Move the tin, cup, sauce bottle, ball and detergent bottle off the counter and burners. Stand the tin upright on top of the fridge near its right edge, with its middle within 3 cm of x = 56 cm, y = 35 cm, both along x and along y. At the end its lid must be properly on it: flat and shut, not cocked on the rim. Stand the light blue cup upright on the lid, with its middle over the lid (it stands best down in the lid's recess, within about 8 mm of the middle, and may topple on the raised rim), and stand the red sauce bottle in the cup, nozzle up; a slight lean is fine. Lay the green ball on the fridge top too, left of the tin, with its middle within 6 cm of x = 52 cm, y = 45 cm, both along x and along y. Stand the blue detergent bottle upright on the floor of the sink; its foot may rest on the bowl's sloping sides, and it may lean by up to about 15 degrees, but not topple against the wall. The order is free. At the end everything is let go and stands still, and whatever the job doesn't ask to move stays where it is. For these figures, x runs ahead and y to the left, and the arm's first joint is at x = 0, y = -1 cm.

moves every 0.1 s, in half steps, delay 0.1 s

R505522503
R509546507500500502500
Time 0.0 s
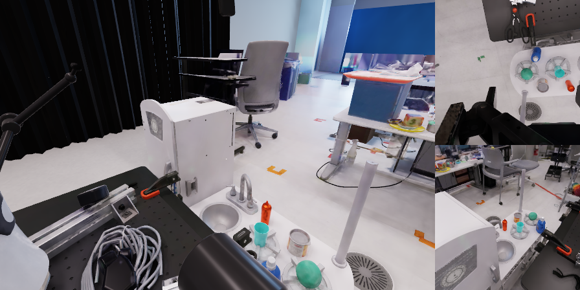C525 R514488324511599487449517584087e402410276

R518588512501500504500
R527620516501502506500
R533650519499504510484
R537664521500504512484
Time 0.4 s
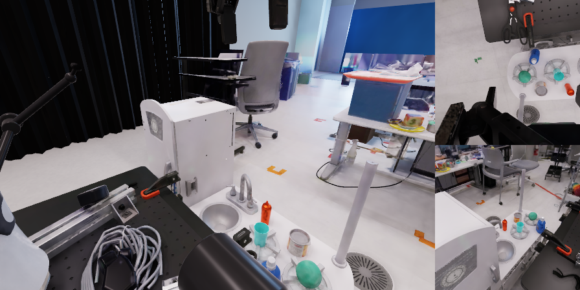C525 R515499326509599487448516584086e406408278

R544672522500506514487
R548674523500506514500
R550674525500506516500
R553674529501506518500
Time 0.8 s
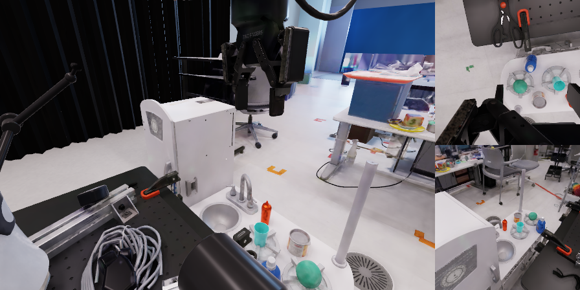C525 R520527330502599487448512584072e427405290

R559670532501508518500
R568668537501508518500
R570670536501506518500
R572672536501504518500
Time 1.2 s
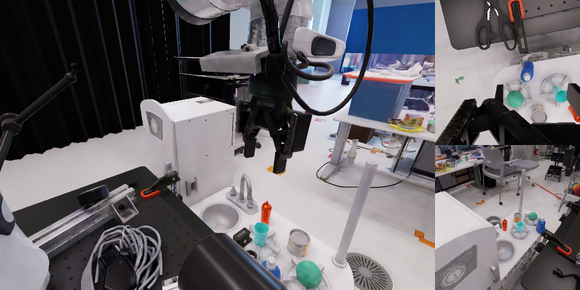C525 R525548333493599487450508586072e448407301

R570676534501504518500
R567678533500504516500
R563680531502504514500
R557682532502502514500
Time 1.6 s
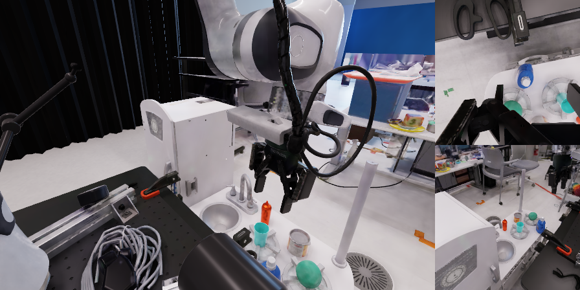C525 R532576337483598486452504588072e473422315

R551676533504502512500
R549670531503502510500
R542650528505502507500
R540632525505502503500
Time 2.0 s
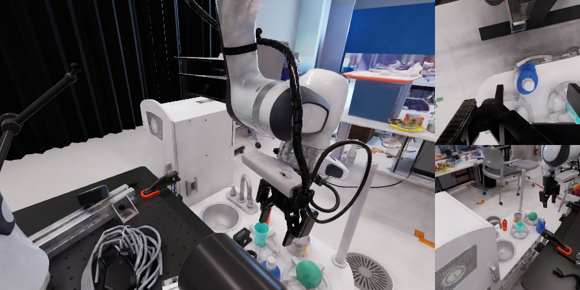C525 R536597339478596485452503588072e488437322

R534602523
R529578520
R525546519
R520522515
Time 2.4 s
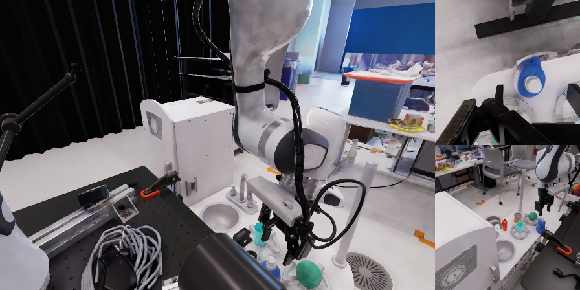C525 R539613341477596485452502588072e495451325

R516506512
R514498510
R509498509
R507498509
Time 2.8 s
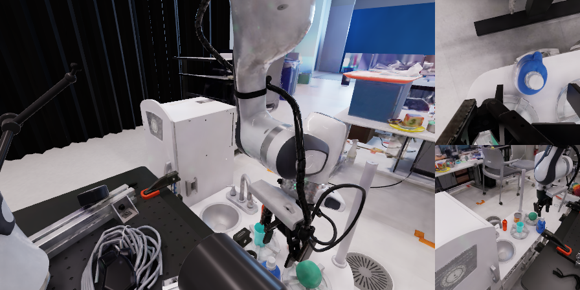C525 R540615342477596485453502588072e496454326

R505498507
R503500504
hold
hold
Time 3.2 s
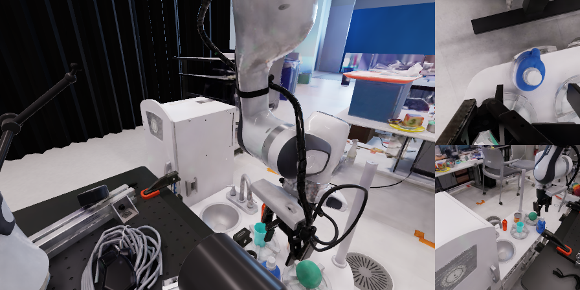C525 R541615343477596487453500588072e497454325

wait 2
R494520503
R490542503
R484572500
R482594499
